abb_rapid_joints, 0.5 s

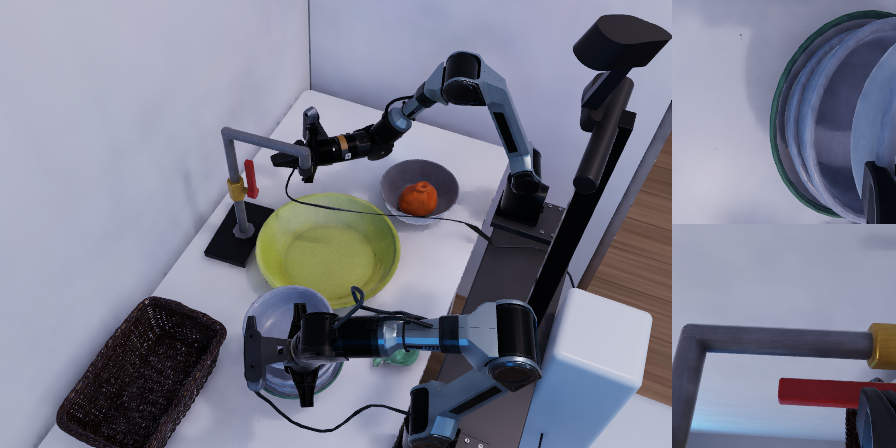R joints 15 118 -58 -33 -66 106, 475 -63 211, 70 70 9, 7 5 -100, 0. L joints 18 65 -47 -19 62 -7, 236 321 187, 33 -19 -92, 48 -81 34, 5. Camera -46 754 1186, 27 -57 -78, -90 -43 0
T_ROB_R: MoveAbsJ [15.1,118.2,-58.5,-32.7,-66.2,106.5], vmax, fine, tool0;
T_ROB_R: g_MoveTo 0.0;
T_ROB_L: MoveAbsJ [18.1,65.1,-47.5,-18.6,61.9,-6.7], vmax, fine, tool0;
T_ROB_L: g_MoveTo 5.0;

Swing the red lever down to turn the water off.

T_ROB_R: MoveAbsJ [20.2,121.7,-69.1,-29.5,-58.0,107.2], vmax, fine, tool0;
T_ROB_L: MoveAbsJ [17.9,67.4,-39.3,-20.8,51.8,-3.1], vmax, fine, tool0;
T_ROB_L: g_MoveTo 0.0;
